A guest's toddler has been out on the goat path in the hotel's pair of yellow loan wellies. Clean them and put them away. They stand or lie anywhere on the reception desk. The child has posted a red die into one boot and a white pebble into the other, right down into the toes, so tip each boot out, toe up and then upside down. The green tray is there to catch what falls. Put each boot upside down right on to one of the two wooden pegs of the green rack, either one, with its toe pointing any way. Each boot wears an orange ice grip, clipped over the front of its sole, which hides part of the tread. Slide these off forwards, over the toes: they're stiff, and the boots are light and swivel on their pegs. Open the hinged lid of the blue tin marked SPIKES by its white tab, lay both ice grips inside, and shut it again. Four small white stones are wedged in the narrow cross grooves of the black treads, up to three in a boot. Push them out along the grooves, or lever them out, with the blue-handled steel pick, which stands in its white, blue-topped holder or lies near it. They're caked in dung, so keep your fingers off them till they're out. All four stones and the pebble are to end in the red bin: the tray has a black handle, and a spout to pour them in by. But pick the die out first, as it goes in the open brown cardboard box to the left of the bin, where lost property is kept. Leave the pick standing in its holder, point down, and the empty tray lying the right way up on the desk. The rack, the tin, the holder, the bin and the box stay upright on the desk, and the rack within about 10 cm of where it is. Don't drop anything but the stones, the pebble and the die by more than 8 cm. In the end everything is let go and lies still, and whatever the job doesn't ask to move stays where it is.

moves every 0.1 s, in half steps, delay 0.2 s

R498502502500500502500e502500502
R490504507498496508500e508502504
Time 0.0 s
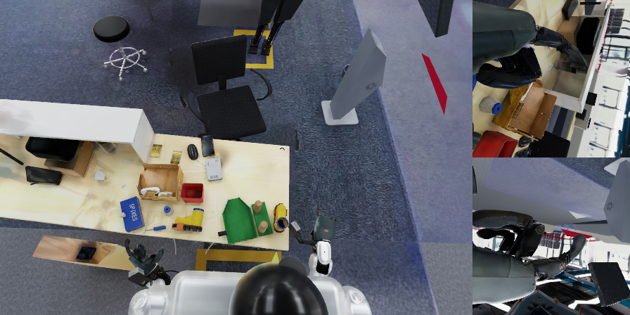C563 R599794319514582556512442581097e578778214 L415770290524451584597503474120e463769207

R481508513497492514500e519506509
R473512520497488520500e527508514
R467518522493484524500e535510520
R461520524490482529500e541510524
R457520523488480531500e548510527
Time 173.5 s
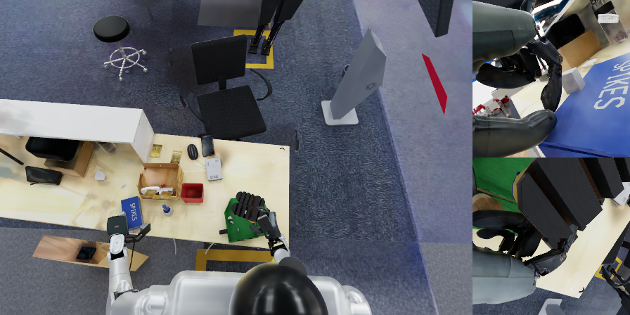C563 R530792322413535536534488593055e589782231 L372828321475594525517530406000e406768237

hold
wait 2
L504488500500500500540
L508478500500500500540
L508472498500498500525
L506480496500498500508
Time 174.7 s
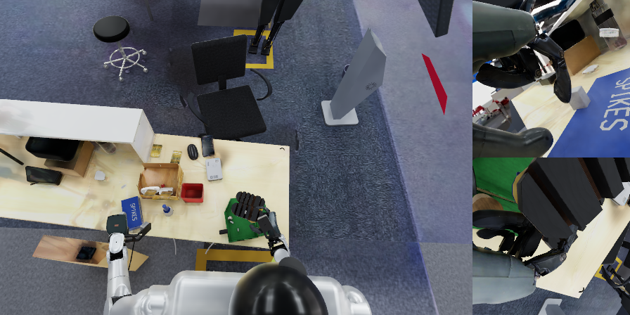C563 R530792322413535536534488593055e589782231 L375821321475594525517530406034e405767232

hold
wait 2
L506498508500494494500e504502504
L532496528501484482500e515512515
L569490552504476468500e530522528
L604484568502472458500e542526540
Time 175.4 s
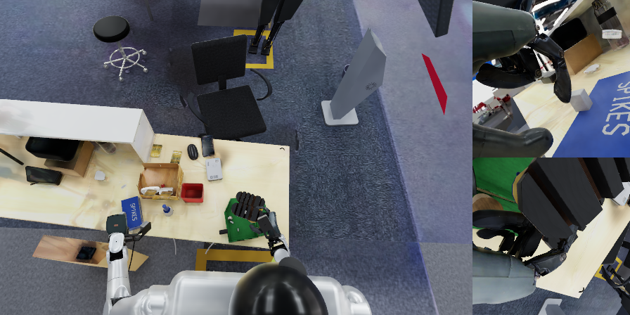C563 R530792322413535536534488593055e589782231 L376819322478595524522529407034e406767232

L630474572495476454500e551528549
L646464568491486454500e553524555
L644458556490494459500e549518551
L621458541490500471500e541512544
L578468525495504484500e528506528
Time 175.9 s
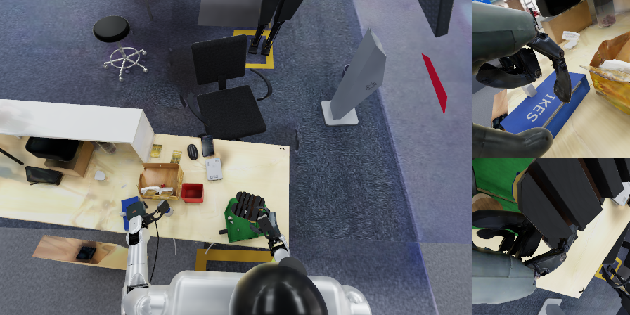C563 R530792322413535536534488593055e589782231 L405814336511598516549509413034e416773242

L533484512500502494500e513502513
L508496504
L504500502
L504498502
L504498502
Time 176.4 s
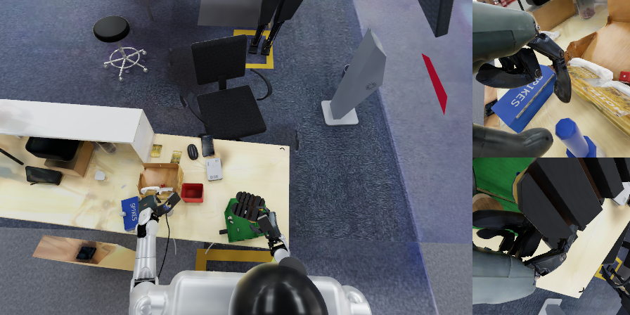C563 R530792322413535536534488593055e589782231 L418809340521597512549500413034e421774247

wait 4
L502516502e500500502
L506552504500500498500e500500506
L506578502e502500508
L504566496e502500508
L500530498e500500504
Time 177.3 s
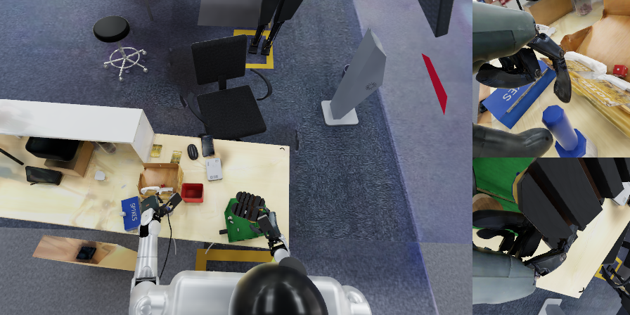C563 R530792322413535536534488593055e589782231 L419816341522597513549500413034e421774248

L500508500
hold
hold
hold
L498500500500500502462
L498500500500500502462
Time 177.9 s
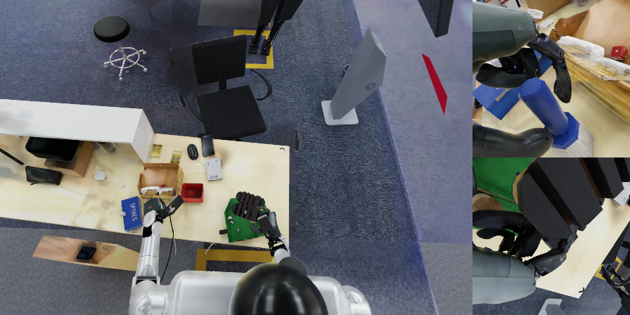C563 R530792322413535536534488593055e589782231 L420822341522597512549500413034e421774249

L500500500500500500486
L500500500500500500486
L498500500500500500486
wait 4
L500482502e498500498
L500444502e494498494
L498416500e490498493
L496430498e492498492
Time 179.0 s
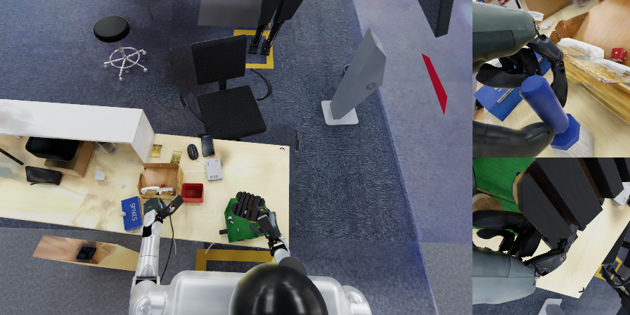C563 R530792322413535536534488593055e589782231 L420819341522597512549499413020e421774249

L498468498e496500496
L500494496
L500502496
hold
hold
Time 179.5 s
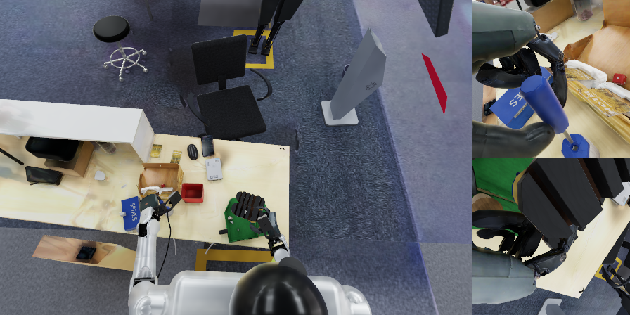C563 R530792322413535536534488593055e589782231 L420808341522597512549500413020e420774248

hold
L514494501502504496490e498500500
L544480503503512490490e496498500
L552476503505514488490e496498500
L528488500504508494490e498500500
L506498500
hold
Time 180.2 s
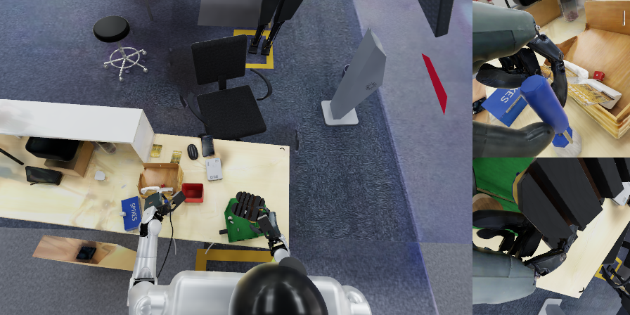C563 R530792322413535536534488593055e589782231 L427805342529595513543499410020e419774248

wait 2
L514498505500504498490e502500508
L553490521502516494490e510500525
L606476538503532488490e521498549
L657460549505546484490e532494570
L691440549507558484490e539486590
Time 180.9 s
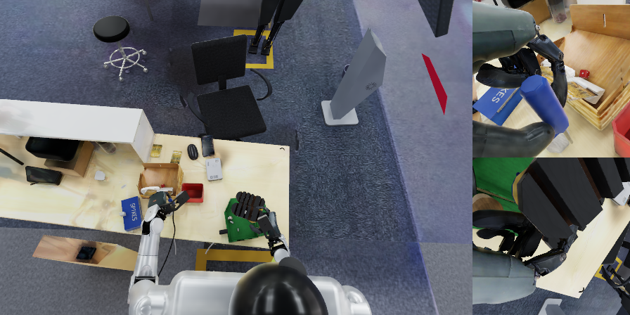C563 R530792322413535536534488593055e589782231 L435804344533594511534499406020e421773252

L711422538509570485490e546474601
L718408519511576489490e551460609
L710400498512578495490e553446611
L689402475510580503490e552432607
L658410461511578511490e552422599
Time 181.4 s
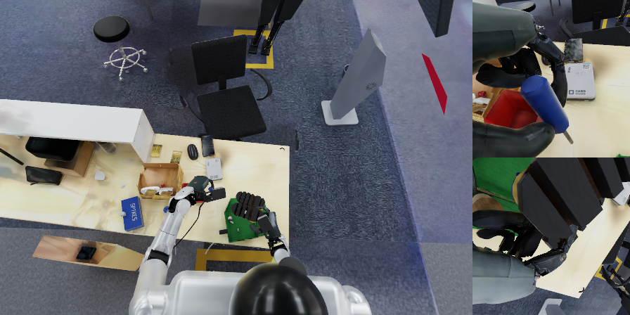C563 R530792322413535536534488593055e589782231 L486787351545589491475503403020e431767274

L626424455511570519490e549416587
L591438455510560525490e546414573
L562452460510550525490e539420558
L540464470507538524490e533430542
L523476481505526522490e524444531
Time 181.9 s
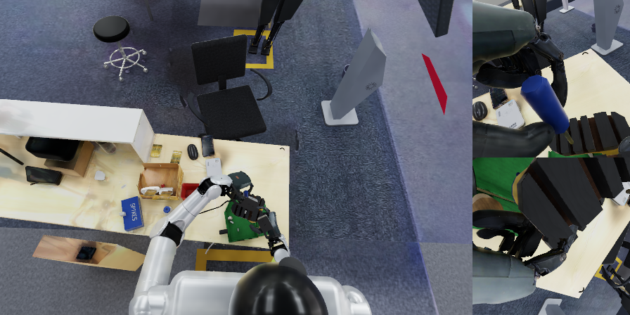C563 R530792322413535536534488593055e589782231 L520769339519595475421500438020e443748296

L512484491505514514490e515466517
L504492498502506504490e504486506
hold
hold
hold
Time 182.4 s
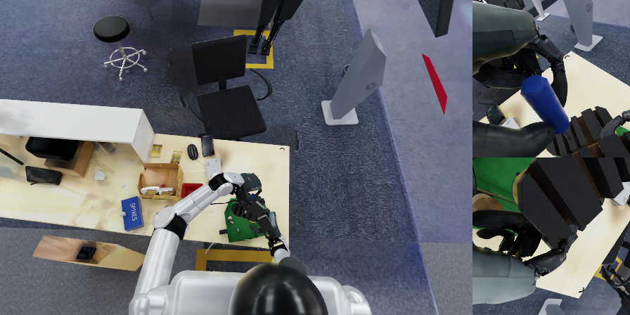C563 R530792322413535536534488593055e589782231 L524765335504597475412491452020e448738302

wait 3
L498510500504500500490
L494522500508500500490
L494522494
L496512492
L495508488
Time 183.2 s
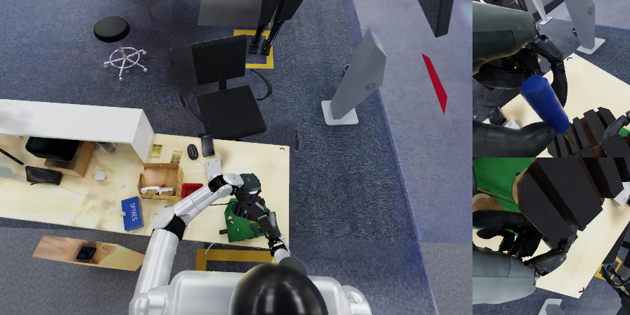C563 R530792322413535536534488593055e589782231 L524767335504598479413493452020e446739302

L493508484
L495508482
L495508484
L493506478e480508495
L490504473e478508495
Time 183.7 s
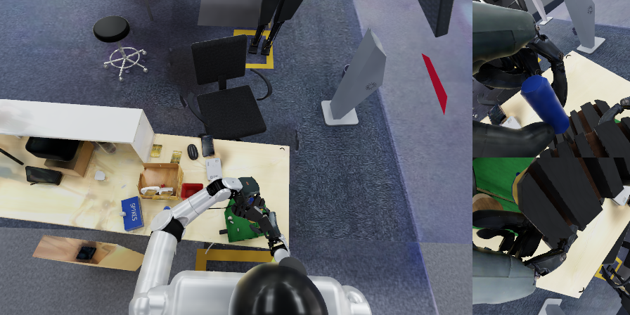C563 R530792322413535536534488593055e589782231 L523769332504598479412493452020e444742300

L491504479
L493506476
L492506472
L493504476
L493504478
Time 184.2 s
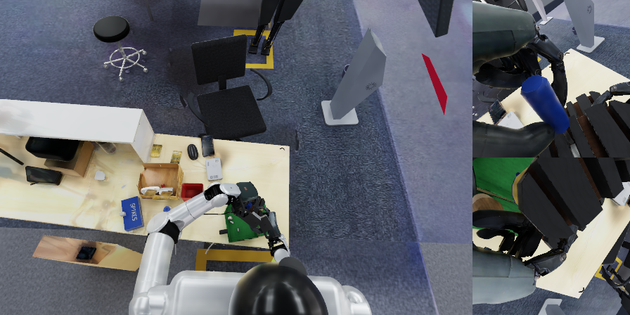C563 R530792322413535536534488593055e589782231 L521770326504598480413493452020e440745299

L491504477e480504495
L493504476e480500497
L491504481
L493502480
L493504478
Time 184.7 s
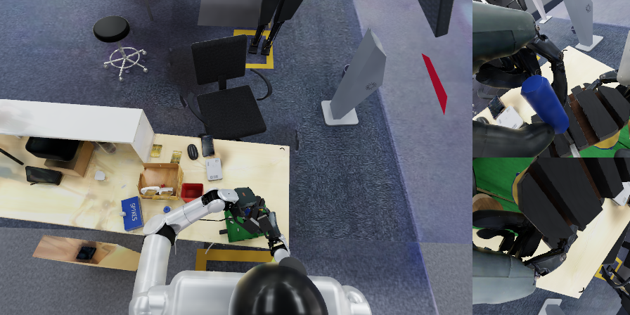C563 R530792322413535536534488593055e589782231 L519771321504598479413493452020e437747297

L495502482
L495502486
L497490488e490490505
L499476490e493482510
L500480498
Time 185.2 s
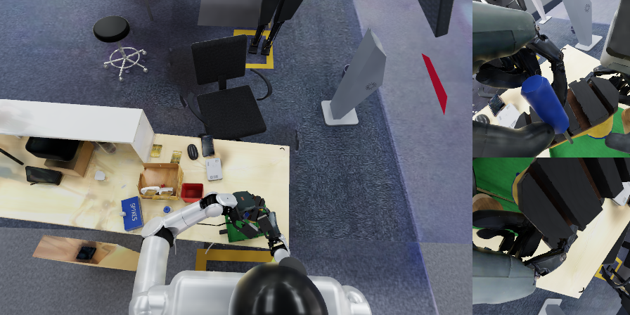C563 R530792322413535536534488593055e589782231 L518771317504598479413493452020e435749296

L500482496
L502474494
L504478496
L502490498e494488506
Le492490506
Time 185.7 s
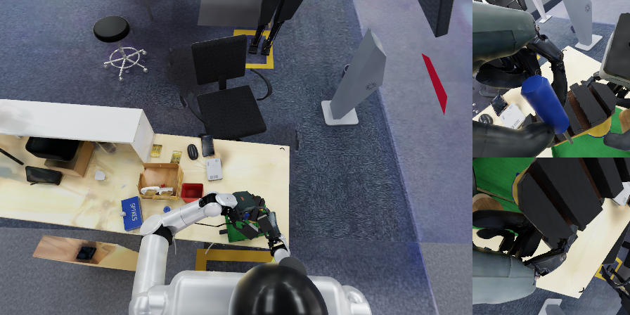C563 R530792322413535536534488593055e589782231 L517766315503598479413493452020e434746297

hold
hold
hold
L502498504500498498490e500502498
L503494514502492494490e500510494
L502492528501486486490e499522486
